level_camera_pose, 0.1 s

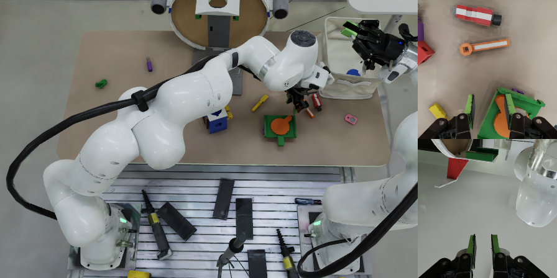R 390 794 715, -92 -28 29, -32 8 -94, 22. L 286 1086 630, 13 99 -3, 36 -8 -93, 43. Camera 1165, -1 91 42, 100 1 0
R597698429408472529468508406022 L571772407513599497536492407043

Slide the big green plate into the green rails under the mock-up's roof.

R597698429408472529468508405023 L573773411519598494521490403042
